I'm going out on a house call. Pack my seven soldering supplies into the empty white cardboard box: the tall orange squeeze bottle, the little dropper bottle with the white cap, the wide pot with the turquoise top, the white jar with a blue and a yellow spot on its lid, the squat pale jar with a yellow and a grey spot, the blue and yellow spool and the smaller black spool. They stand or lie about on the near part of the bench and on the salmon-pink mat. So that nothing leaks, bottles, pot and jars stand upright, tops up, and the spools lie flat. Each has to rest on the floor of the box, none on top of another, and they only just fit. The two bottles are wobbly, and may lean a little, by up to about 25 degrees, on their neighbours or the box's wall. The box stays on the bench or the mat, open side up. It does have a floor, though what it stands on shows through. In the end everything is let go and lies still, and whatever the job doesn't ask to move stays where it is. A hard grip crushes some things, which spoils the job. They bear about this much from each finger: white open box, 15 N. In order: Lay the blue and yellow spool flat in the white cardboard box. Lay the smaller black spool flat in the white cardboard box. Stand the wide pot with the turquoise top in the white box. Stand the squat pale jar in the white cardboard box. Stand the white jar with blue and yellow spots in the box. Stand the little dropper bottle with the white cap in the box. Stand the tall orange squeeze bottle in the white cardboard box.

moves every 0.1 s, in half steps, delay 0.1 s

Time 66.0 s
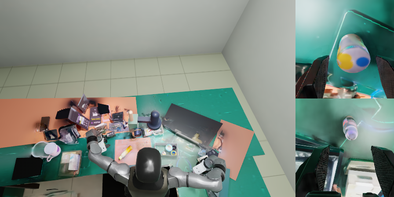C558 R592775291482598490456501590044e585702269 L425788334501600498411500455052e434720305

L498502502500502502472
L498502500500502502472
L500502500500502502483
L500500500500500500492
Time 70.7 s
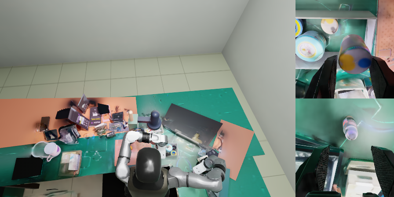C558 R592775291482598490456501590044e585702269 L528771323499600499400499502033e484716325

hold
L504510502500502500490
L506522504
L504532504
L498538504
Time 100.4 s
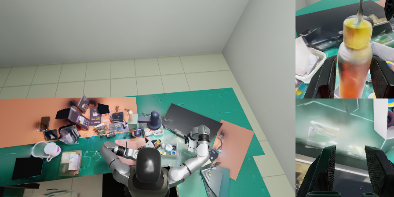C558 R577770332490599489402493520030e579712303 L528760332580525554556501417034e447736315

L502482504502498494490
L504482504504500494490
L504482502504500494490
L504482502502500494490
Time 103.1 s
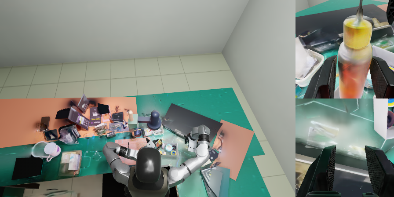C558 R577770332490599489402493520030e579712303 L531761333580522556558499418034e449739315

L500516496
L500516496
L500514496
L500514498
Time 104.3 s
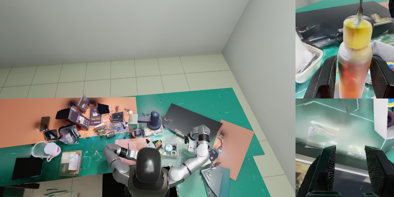C558 R577770332490599489402493520030e579712303 L531765333580522556558499418034e450742314

L500516496
L498514496
L500514496
L500514496
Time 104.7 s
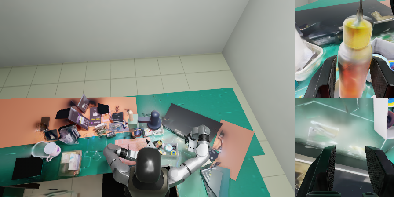C558 R577770332490599489402493520030e579712303 L530767333580522556558499419034e450743314

L500516496
L500516496
L500514496
L500514494
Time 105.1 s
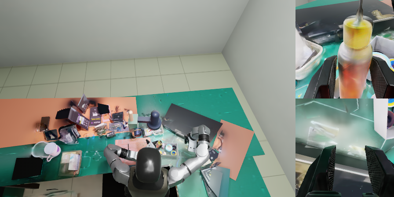C558 R577770332490599489402493520030e579712303 L531769333580522556558499419033e450744313

L500514494
L500516494
L500516496
L500514496
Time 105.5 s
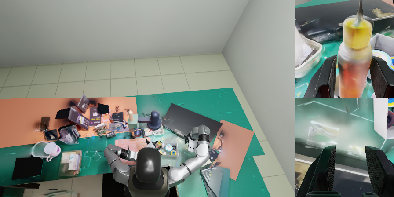C558 R577770332490599489402493520030e579712303 L531770333580522557558499419033e450745313

L500512494
L500514494
L500514494
L500514494
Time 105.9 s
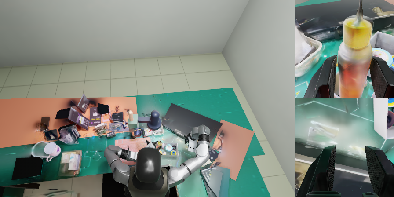C558 R577770332490599489402493520030e579712303 L531772333580522557558499419033e451746312

L500514494
L500516494
L500516494
L500516494
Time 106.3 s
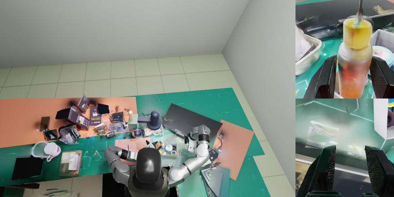C558 R577770332490599489402493520030e579712303 L531773333580522557558499419033e451746312

L500514494
L500514494
L500516494
L500516494
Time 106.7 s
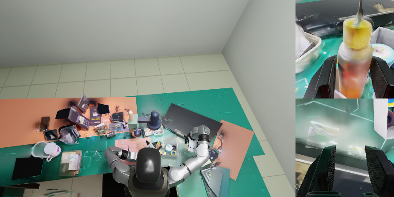C558 R577770332490599489402493520030e579712303 L531774333580521557558499419033e451747311

L500518494
L498520492
L500500500500500500490
hold
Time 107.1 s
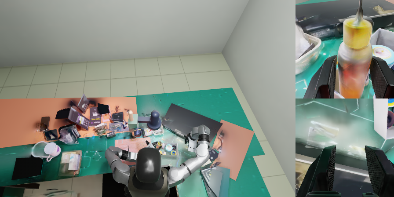C558 R577770332490599489402493520030e579712303 L531774333580520557558499419033e451748311

hold
hold
hold
L500506498500500500507
L500506496
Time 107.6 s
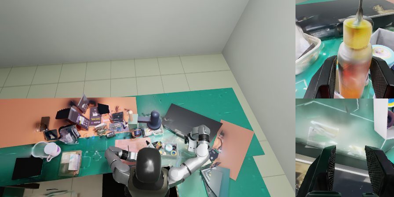C558 R577770332490599489402493520030e579712303 L531774333580520557558499419034e451748311

L500506498500500500514
L500506498
L500506498500500500496
L500506496500500500491
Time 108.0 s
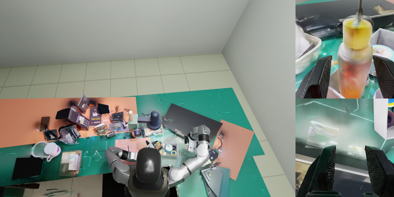C558 R577770332490599489402493520030e579712303 L531774333580520557558499419044e451748311

L500504496500500500495
hold
hold
hold
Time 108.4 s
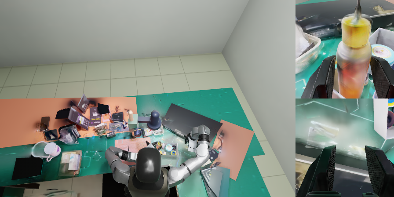C558 R577770332490599489402493520030e579712303 L531775333580519557558499419037e451748311

L500502498500502502518
L500502500500500502518
L500502500500500502511
hold
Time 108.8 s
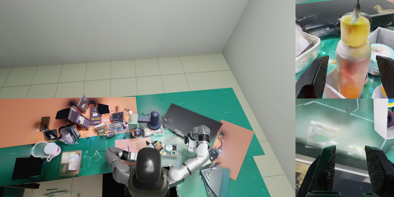C558 R577770332490599489402493520030e579712303 L531775333580520557558499419053e451748311

hold
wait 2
L494496494
L486494490
L480490487
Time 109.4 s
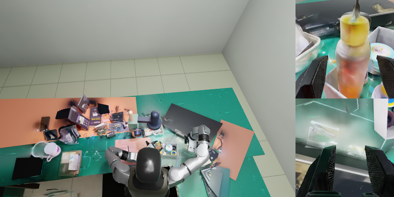C558 R577770332490599489402493520030e579712303 L530775332580520557558499419054e451748311

L475490483
L475488479
L481490483
L483488485
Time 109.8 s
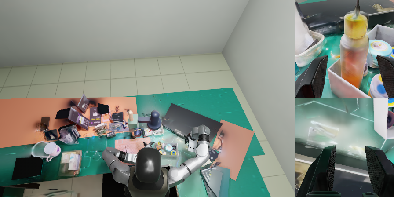C558 R577770332490599489402493520030e579712303 L526773330580521557558500419054e447746309

L481490485
L479490485
L481490485
L486490486
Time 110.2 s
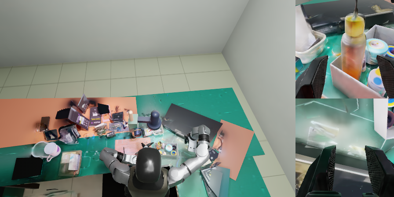C558 R577770332490599489402493520030e579712303 L523771328580520557558500419054e444744308

L471482483
L459472477
L465472477
L479478479
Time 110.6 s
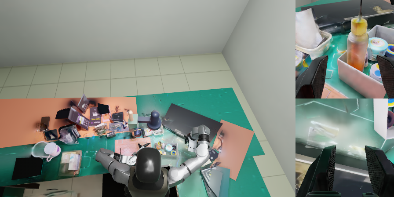C558 R577770332490599489402493520030e579712303 L517768327579521558559501419054e440740306

L491490484
L496498490
L500500494
L498502496
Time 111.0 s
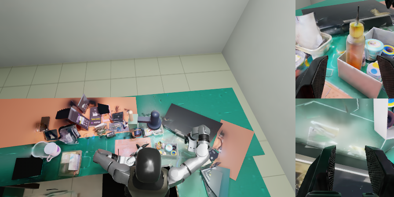C558 R577770332490599489402493520030e579712303 L515766325579520557559500419054e437738304

L498502496
L498502496
L498502496
hold
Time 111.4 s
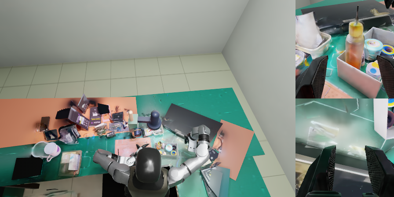C558 R577770332490599489402493520030e579712303 L515766325580520557558500419054e437738304

hold
hold
hold
hold
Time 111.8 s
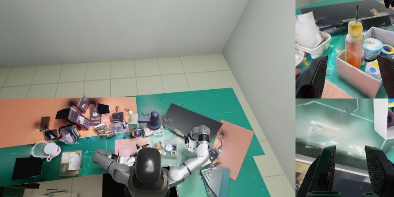C558 R577770332490599489402493520030e579712303 L515766324580520557558499419054e437738304

hold
hold
hold
hold
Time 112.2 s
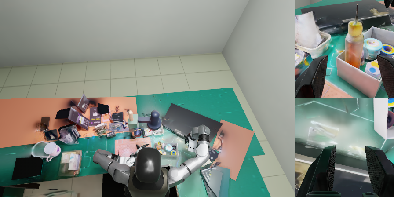C558 R577770332490599489402493520030e579712303 L515766324580520557558499419054e437738304

hold
hold
hold
hold
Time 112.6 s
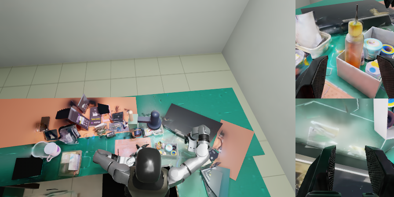C558 R577770332490599489402493520030e579712303 L515766324580520557558499419054e437738304

done
